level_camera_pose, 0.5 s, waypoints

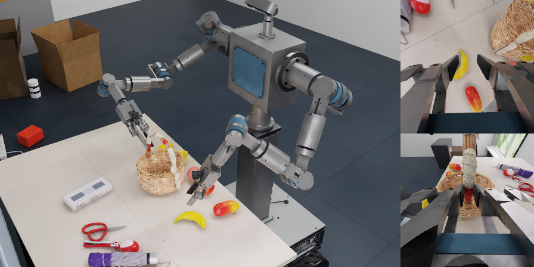R -218 1108 1536, 53 51 -67, -78 1 -62, 17. L -36 1147 1252, -41 89 20, -2 -23 97, 42. Camera 1275, 0 56 83, 100 0 0
R446777634553551433422501438017 L491787563459589520498477597042

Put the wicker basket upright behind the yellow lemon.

R445776634553551432421500439000 L492785563459589520498477597043
